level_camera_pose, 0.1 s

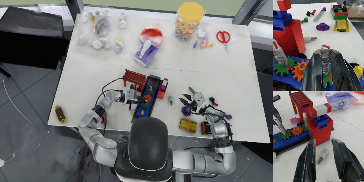R 240 834 319, -63 38 67, 73 0 69, 22. L 58 899 323, 98 22 -5, -7 5 -100, 10. Camera 993, 2 92 39, 100 -2 0
R560708330437538567573500569022 L515725331598522495493505400010

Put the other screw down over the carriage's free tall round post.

L515725330597522495494504400000
